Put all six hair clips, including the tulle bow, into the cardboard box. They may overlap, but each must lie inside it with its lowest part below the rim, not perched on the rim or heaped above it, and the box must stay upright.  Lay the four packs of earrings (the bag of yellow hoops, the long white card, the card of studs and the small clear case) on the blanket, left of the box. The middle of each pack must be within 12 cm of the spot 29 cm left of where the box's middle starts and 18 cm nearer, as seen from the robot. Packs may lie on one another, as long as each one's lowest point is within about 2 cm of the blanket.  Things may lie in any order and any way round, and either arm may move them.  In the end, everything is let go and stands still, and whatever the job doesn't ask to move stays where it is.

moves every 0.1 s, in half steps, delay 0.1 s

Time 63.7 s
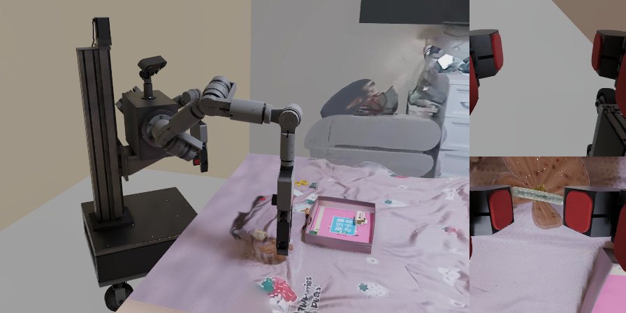C521 R546716596500600500519500598032e484598625 L450763900502600500539499408106e392685921 E448538

R500436500
R500436500
R498436501
R498436501
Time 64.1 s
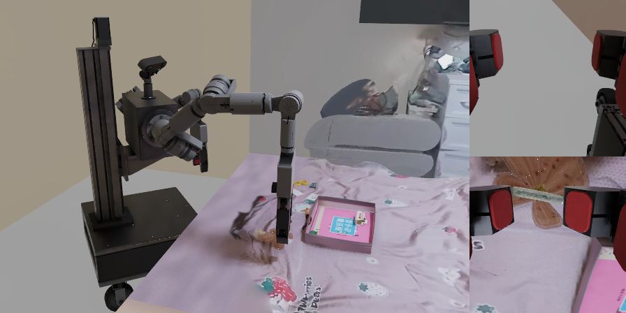C521 R546703595500600500519500598032e485597627 L450763900502600500539499408106e392685921 E448538

R499462503
R498490501
hold
hold
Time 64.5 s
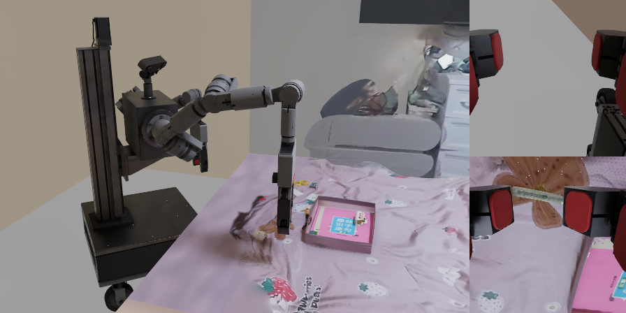C521 R547697595501600500519500598032e487597629 L450763900502600500539499408106e392685921 E448538

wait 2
R531498504497502495490e510500511
R610496516489508483490e532498535
R702494545483514468490e559504564
R757496583485514458490e572510584
